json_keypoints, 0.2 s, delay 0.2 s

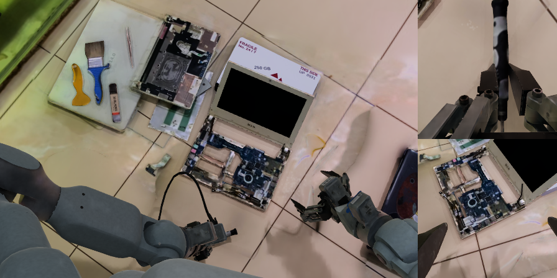R 369 -160 205, 40 58 -71, 82 -57 0, 101. L 202 32 73, 19 -31 -93, -85 -52 0, 14. Camera 97 15 1467, 25 6 -97, 23 -97 0
{"right": {"points": [321.7, -230.0, 290.5, 319.5, -125.9, 205.4, 419.2, -194.9, 204.9]}, "left": {"points": [179.1, 69.7, 184.6, 187.6, 23.4, 72.9, 216.5, 41.1, 72.9]}}

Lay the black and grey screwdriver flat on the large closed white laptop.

{"right": {"points": [321.6, -230.0, 290.5, 319.6, -125.9, 205.4, 419.3, -195.1, 204.9]}, "left": {"points": [211.9, 97.3, 199.3, 231.2, 56.6, 87.6, 246.9, 69.1, 87.5]}}
